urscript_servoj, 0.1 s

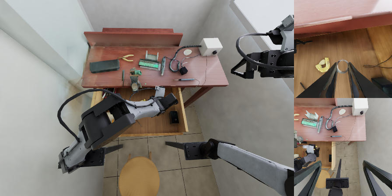R joints -14 76 99 -85 -5 -12, 268 -360 318, 48 -3 -88, -2 -100 2, 98. L joints -61 137 87 -14 -32 -45, 324 -91 -48, 64 -5 -77, -14 -99 -5, 29. Camera 70 5 574, 39 -5 -92, -5 -100 3
servoj([-0.2377, 1.3250, 1.7310, -1.4820, -0.0897, -0.2053]) # right
rq_move(0) # right
servoj([-1.0705, 2.3994, 1.5161, -0.2500, -0.5667, -0.7811]) # left
rq_move(180) # left

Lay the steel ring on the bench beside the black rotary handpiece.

servoj([-1.0789, 2.2631, 1.5914, -0.3527, -0.4959, -0.6482]) # left
rq_move(209) # left
